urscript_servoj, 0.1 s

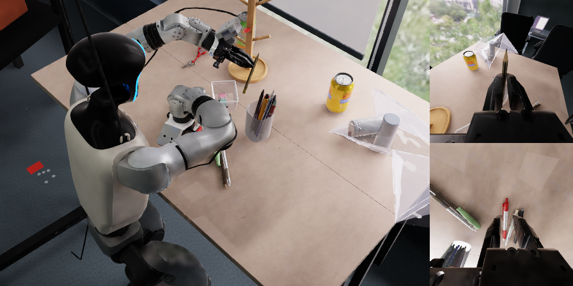R joints -100 -17 89 11 -11 -36 70, 208 52 48, -1 1 -100, -48 88 1, 20. L joints -82 50 -40 20 -68 44 -27, 406 30 242, 50 -80 -34, -82 -56 10, 7. Camera -222 -687 1069, 37 52 -77, 81 -58 0
servoj([-1.7407, -0.3023, 1.5587, 0.1997, -0.1908, -0.6331, 1.2209]) # right
rq_move(191) # right
servoj([-1.4388, 0.8692, -0.7036, 0.3546, -1.1926, 0.7714, -0.4777]) # left
rq_move(234) # left

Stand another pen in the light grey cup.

servoj([-1.7005, -0.2821, 1.5832, 0.2337, -0.2482, -0.6363, 1.1816]) # right
rq_move(192) # right
servoj([-1.3912, 0.7774, -0.6632, 0.3460, -1.2317, 0.7156, -0.3270]) # left
rq_move(255) # left
